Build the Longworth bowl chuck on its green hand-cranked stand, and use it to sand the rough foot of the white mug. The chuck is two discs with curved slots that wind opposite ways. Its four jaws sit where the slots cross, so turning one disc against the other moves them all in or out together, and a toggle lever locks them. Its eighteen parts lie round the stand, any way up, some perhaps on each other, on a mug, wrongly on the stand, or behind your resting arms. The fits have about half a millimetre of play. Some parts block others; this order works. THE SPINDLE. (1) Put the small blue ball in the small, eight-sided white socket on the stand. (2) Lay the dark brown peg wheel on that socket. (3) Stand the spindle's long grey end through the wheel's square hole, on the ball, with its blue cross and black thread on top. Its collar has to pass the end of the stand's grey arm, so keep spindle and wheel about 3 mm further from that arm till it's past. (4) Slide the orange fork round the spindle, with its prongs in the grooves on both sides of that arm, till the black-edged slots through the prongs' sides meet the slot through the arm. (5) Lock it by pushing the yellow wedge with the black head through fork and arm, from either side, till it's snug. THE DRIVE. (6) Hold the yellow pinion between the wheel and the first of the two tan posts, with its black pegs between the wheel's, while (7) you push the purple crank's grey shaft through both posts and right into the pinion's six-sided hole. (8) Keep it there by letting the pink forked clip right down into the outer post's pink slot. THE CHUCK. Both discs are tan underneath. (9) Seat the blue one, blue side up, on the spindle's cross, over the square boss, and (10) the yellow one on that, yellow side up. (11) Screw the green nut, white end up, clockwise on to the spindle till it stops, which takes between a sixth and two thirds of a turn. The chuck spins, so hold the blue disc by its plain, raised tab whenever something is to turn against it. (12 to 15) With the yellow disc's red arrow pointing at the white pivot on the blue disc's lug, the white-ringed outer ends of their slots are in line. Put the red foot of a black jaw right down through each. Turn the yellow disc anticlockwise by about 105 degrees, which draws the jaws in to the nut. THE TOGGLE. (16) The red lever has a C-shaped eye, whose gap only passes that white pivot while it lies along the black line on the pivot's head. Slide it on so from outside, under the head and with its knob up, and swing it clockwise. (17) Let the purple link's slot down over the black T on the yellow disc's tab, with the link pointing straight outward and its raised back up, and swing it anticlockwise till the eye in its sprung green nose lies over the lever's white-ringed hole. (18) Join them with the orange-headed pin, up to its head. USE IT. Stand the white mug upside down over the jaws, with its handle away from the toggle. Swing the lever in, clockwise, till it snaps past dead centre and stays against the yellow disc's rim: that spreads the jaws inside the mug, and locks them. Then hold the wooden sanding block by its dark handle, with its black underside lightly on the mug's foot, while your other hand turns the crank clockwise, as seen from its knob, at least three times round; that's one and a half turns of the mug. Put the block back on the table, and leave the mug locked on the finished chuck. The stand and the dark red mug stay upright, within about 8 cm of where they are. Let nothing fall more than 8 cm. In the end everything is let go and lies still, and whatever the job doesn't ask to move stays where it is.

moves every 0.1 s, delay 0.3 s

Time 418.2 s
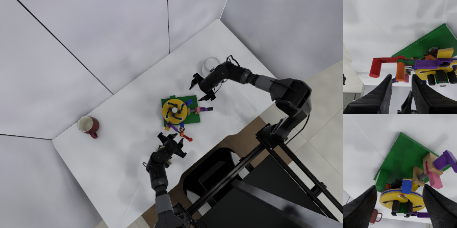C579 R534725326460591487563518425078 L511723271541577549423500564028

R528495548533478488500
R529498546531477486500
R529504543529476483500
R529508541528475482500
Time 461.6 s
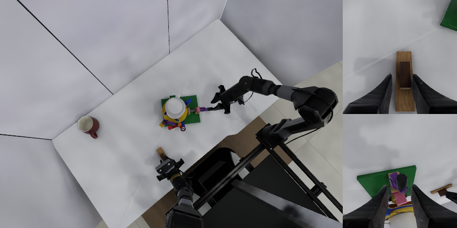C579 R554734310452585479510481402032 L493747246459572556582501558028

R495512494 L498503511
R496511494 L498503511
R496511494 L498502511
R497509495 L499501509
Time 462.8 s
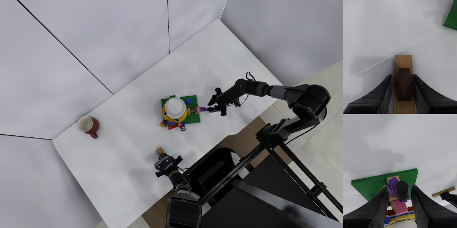C579 R552738308452585478510480402032 L491750250460572557582500558028

hold
hold
R500500500500500500478 L500499500500500500480
R500500500499500500478 L500499500500500500480
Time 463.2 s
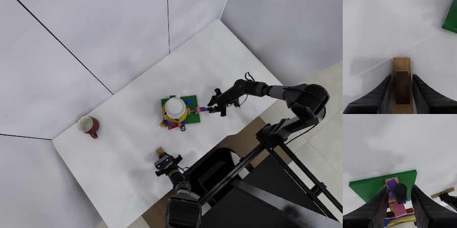C579 R552739308452585477511480403032 L491750250460572557582500558028

R500500500499500500489 L500500500500500500491
R500500500500500500493 L500500500500500500493
R500500500500500500493 L500500500500500500493
R500500500500500500493 L500500500500500500493
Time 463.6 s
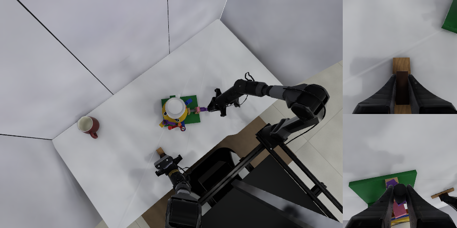C579 R552739308452585477511480403017 L491750250460572557582500558016

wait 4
L500495500
L500490500
L501482502502501499490
L501477502502501498490
L502471505505502496490
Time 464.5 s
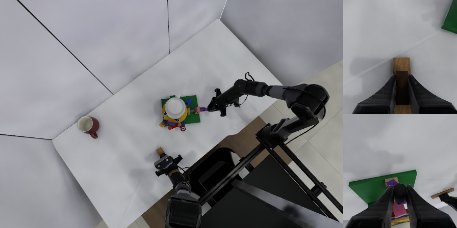C579 R552739308452585477511480403017 L491749251460571558582500557016

L503468507506502494490
L505459514509505493490
L506451519511508492490
L509443527511513494490
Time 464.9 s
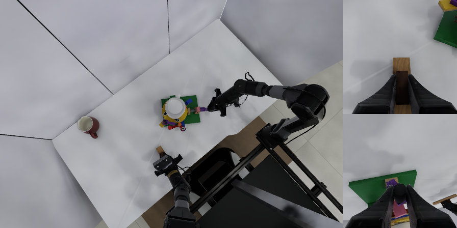C579 R552739308452585477511480403017 L491740253463569562583494556016

L511438533511517497490
L515438540507521501490
L517440544504524504490
L520448550500528507490
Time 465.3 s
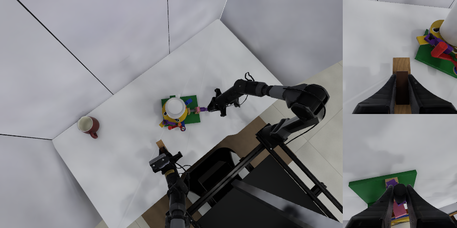C579 R552739308452585477511480403017 L493722261475562574586480546016

L521454553497530508490
L523468559493533510490
L525480562490535512490
L525495560488534513490
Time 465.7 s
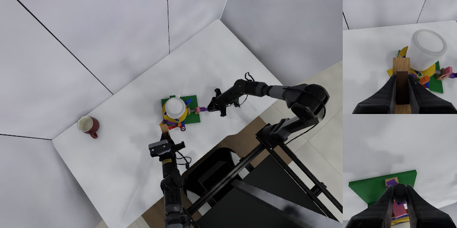C579 R552739308452585477511480403017 L497702279493557582596483520016

L524505557487533512490
L519511541489525510490
L515513527492519507490
L511509512495511503490
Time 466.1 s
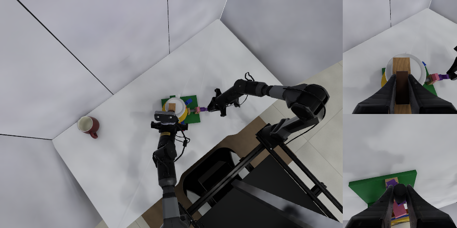C579 R552739308452585477511480403017 L504698301514566574599496485016

L509504504497507501490
L507500499498504500490
L506499498
L505499499
